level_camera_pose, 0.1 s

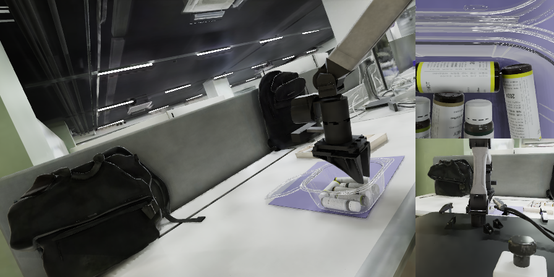R 301 251 484, -10 98 18, 85 -1 52, 33. Camera 300, -2 6 100, 93 38 0
R575563371490598518585499552033

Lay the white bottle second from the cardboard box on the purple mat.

R575566371489597520585499553034
